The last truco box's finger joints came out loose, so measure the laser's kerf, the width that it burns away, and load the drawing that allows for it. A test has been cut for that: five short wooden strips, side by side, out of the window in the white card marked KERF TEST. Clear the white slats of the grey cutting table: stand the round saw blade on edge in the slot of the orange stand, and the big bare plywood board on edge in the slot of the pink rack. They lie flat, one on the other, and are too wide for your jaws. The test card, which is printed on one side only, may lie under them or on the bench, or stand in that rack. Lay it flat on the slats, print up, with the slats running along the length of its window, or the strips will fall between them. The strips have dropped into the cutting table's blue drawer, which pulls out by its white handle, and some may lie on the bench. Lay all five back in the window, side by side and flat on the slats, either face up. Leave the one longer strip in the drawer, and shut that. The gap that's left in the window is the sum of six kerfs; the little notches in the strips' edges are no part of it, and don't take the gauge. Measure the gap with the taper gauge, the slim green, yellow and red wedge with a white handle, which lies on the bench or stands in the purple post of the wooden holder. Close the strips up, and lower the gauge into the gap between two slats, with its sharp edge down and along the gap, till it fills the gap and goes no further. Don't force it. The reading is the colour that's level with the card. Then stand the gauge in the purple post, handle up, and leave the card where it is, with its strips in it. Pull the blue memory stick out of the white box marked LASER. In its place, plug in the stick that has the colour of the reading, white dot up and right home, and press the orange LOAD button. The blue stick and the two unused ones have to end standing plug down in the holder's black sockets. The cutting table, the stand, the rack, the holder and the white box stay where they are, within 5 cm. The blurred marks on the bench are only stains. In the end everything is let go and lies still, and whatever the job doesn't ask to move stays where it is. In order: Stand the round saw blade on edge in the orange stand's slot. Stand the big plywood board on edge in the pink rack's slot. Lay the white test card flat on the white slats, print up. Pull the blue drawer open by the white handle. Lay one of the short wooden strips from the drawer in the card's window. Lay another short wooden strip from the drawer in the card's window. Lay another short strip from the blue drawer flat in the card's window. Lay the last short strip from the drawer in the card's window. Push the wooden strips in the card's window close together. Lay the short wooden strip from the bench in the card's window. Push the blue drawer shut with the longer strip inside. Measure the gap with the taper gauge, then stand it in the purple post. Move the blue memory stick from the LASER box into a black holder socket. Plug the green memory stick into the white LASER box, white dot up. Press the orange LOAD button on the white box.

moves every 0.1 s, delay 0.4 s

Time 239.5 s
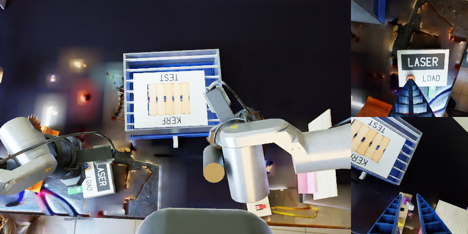C575 R536735311506588547583470546028e593654277 L443771289521598504520500402000e387673247

hold
L500503500
L500505500
L500506500
L500504500
L500503500
L500503500
L500504500
L500504500
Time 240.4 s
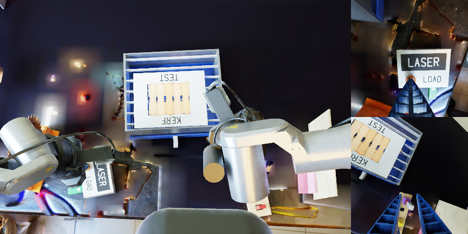C575 R536735311506588547583470546028e593654277 L443772289521598504520499402000e387674247

L500504500
L500504499
L500504499
L500505499
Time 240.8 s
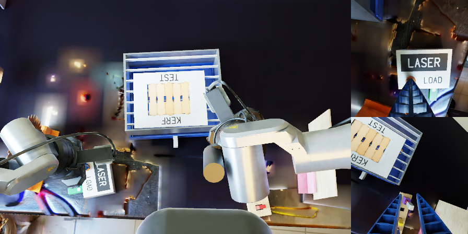C575 R536735311506588547583470546028e593654277 L443774289521598504520499402000e387675247

L500500500
hold
L500500500
L500499499
hold
L500493500
L500487500
L502478504500500500540
L504472509500500500540
